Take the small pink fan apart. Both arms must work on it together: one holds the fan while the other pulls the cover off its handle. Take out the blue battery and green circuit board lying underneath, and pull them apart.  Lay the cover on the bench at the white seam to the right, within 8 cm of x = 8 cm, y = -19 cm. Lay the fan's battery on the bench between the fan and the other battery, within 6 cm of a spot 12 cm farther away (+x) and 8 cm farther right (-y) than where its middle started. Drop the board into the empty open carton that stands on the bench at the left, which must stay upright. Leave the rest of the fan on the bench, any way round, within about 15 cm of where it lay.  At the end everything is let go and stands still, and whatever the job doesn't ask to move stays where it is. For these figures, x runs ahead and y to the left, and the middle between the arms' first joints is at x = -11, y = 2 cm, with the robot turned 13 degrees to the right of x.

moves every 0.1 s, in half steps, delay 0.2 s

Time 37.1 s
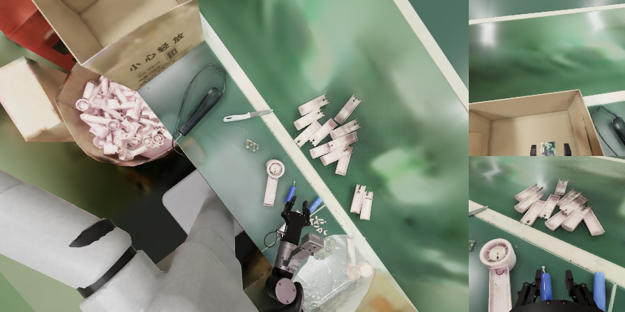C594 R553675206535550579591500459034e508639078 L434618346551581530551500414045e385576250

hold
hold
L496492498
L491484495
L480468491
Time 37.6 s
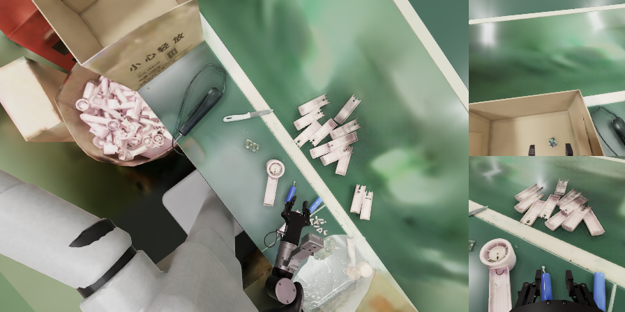C594 R553675206535550579591500459034e508639078 L435618346551581529550500414046e385576249

L472458487
L477464490
L482474494e496472488
L489488496e498474491
L489500499
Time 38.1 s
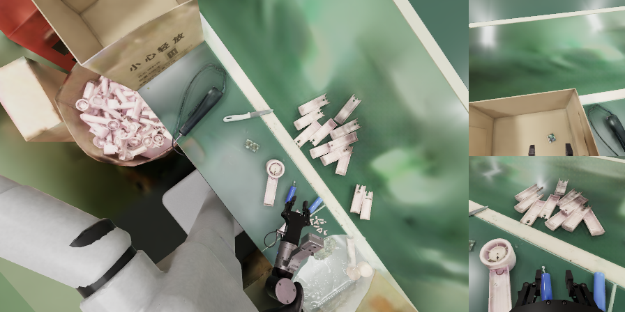C594 R553675206535550579591500459034e508639078 L432609343552580529550499413046e384574248

L494502499
hold
hold
hold
hold
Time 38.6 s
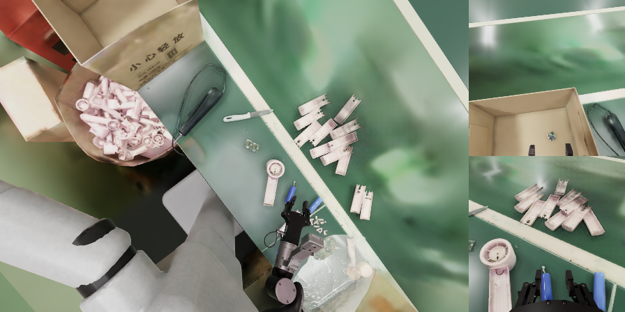C594 R553675206535550579591500459034e508639078 L430609343551581529550500414046e384571247

hold
hold
hold
hold
hold
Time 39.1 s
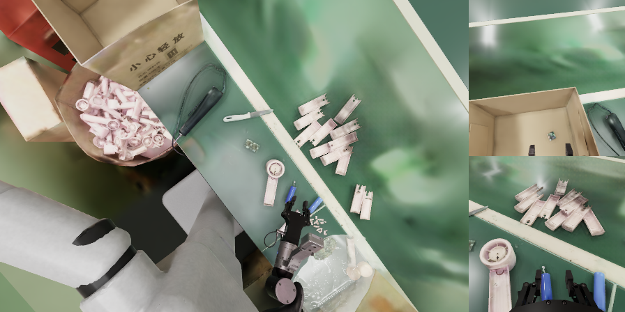C594 R553675206535550579591500459034e508639078 L430609343551581529551500414046e384571247

hold
hold
hold
